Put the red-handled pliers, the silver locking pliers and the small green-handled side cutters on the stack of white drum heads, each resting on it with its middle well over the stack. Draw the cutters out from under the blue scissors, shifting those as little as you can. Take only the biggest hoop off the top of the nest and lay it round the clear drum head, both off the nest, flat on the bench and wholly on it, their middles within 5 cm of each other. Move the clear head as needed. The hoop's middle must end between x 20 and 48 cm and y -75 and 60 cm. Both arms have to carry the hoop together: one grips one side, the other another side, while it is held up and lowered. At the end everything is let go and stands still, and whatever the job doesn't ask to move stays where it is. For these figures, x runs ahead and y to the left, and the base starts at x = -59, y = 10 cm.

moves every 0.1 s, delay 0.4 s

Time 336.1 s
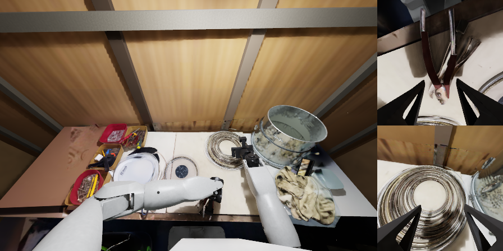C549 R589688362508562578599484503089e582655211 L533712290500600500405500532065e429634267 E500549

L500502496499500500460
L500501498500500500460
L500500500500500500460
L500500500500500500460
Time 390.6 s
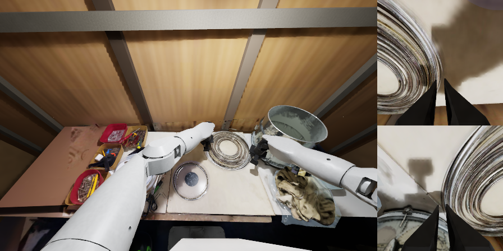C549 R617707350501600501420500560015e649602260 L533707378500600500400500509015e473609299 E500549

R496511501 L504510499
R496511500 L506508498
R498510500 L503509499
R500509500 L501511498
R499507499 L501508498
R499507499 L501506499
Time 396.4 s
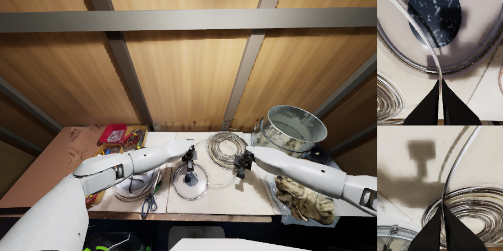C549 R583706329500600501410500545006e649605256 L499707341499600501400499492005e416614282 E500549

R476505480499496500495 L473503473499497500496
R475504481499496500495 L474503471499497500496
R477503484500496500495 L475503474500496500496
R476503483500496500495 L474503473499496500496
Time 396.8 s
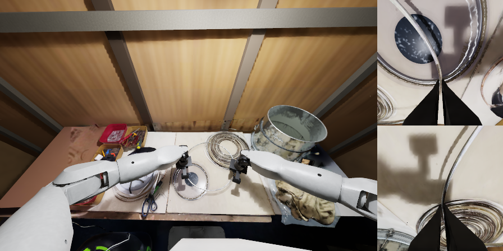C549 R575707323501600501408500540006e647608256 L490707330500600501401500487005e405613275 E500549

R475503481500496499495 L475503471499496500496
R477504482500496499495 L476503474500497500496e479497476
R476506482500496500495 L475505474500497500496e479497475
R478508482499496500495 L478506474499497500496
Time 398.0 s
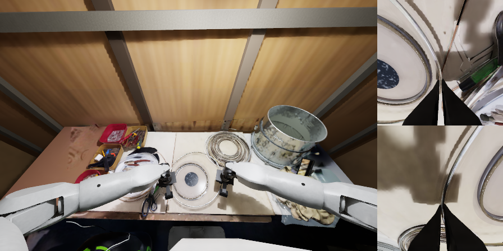C549 R553711310500600501404500529006e639616257 L467711307500600500403500476005e385608256 E500549

R497510495 L497509496
R498510496 L498509496
R499511495 L498509496
R499509495 L499508497
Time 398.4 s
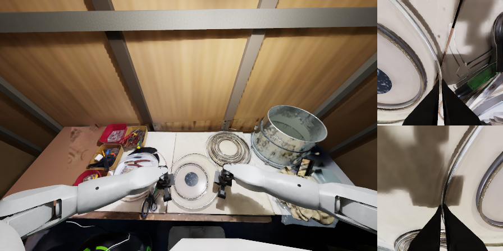C549 R551713308500600501404500529006e638618257 L465714305500600500403500476005e384608254 E500549

R501506496 L500504498
R502504497 L501502499
R501503497 L500502498
R501503497 L500502498
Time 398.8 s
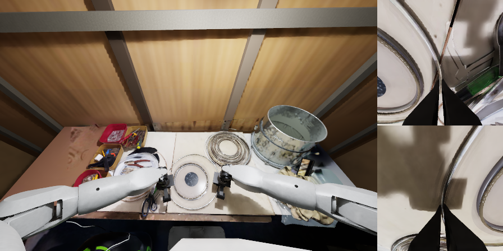C549 R550716308500600501404500529006e636619257 L465716305500600500403500476005e385609254 E500549

R502503497 L500502498
R501503498 L500502499
R501502498 L500501499
R500501498
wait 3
R501501499500500500514 L501500500500500500514
R501501499500500500511 L501500500500500500512
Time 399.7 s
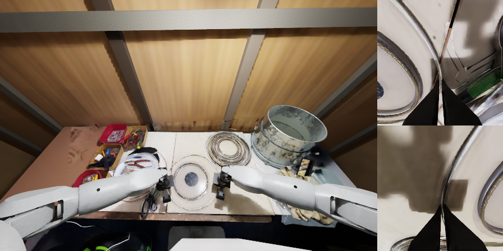C549 R550717307500600501404500529006e636620257 L464717305499600500403500476005e385609254 E500549

R501500500500500500509 L501500499499500500509
R501499502
R501499502
R500499502
R500490502 L500491500
R500482502 L500482500
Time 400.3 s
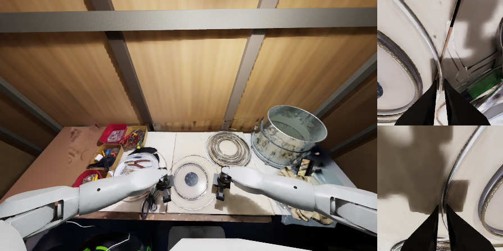C549 R550717307500600501404500529015e636620257 L465717305500600501403500475015e385609254 E500549

R499472499 L500473498
R501466501 L496467498
R501459497 L495460494
R502455493 L496456490
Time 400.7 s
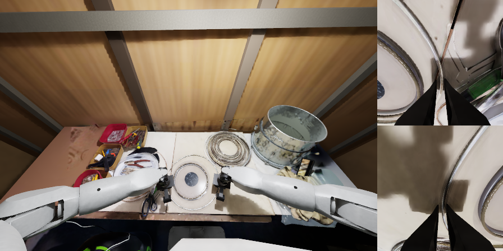C549 R549715305500600499404501528015e637619257 L466715304500600499403500475015e384608253 E500549

R501452491 L496453489
R501452492 L496453489
R501471497 L496471495
R501489502 L497490499e496498494
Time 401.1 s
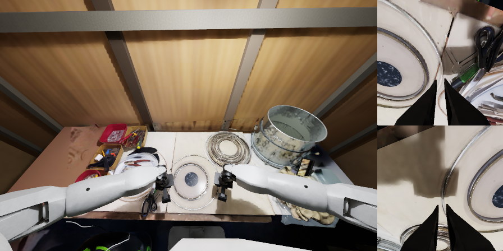C549 R549700302501600499404501528015e642614257 L466700301500600499403500476015e379602252 E500549

R502499503 L497501501e499503496
L498502497
L499503496
L499502498
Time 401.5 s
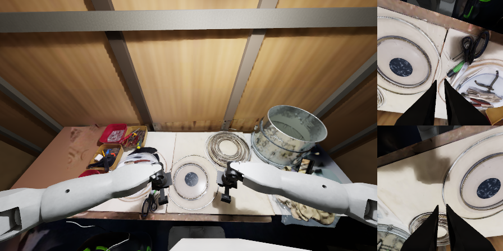C549 R550687300500600500404500528015e646610256 L465687300501600501403501475015e375597250 E500549

hold
hold
hold
hold
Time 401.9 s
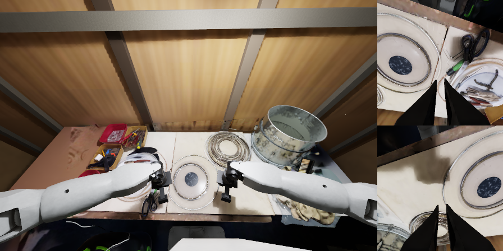C549 R550687300500600500404500529015e646610256 L465687299501600500403501475015e375597249 E500549

hold
hold
hold
hold
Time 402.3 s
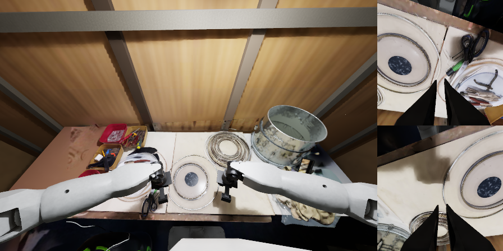C549 R550687300500600500404500529015e646610256 L465687299500600500403500475015e375597249 E500549

hold
hold
hold
hold
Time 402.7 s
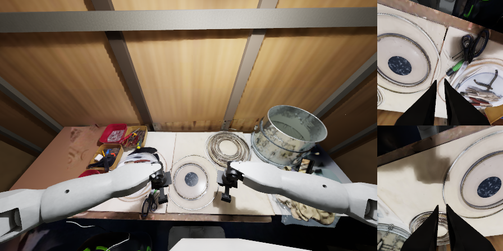C549 R550687300500600500404500529015e646610256 L465687299500600500403500475015e375597249 E500549

hold
hold
hold
hold
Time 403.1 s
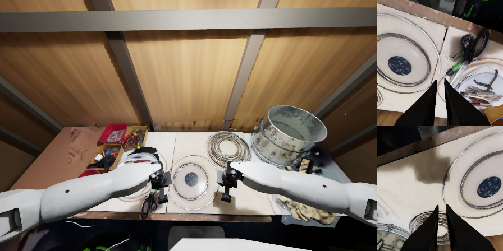C549 R550687300500600500404500529015e646610256 L465687299500600500403500475015e375597249 E500549

done
